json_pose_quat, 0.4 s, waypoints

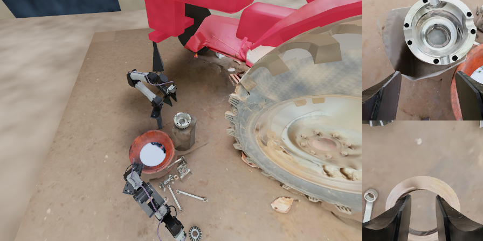R 332 -551 133, 43 -31 -85, -57 -82 1, 27. L 189 241 517, 78 -34 -53, -39 -92 1, 60. Camera 375 -549 1354, -10 59 -80, 99 16 0
{"right": {"position": [0.332, -0.551, 0.133], "rotation": [0.087, 0.917, -0.286, 0.264], "gripper": 0.027}, "left": {"position": [0.189, 0.241, 0.517], "rotation": [0.100, 0.857, -0.174, 0.474], "gripper": 0.060}}

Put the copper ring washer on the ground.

{"right": {"position": [0.321, -0.573, 0.059], "rotation": [0.093, 0.907, -0.315, 0.264], "gripper": 0.046}, "left": {"position": [0.189, 0.241, 0.518], "rotation": [0.097, 0.855, -0.177, 0.477]}}
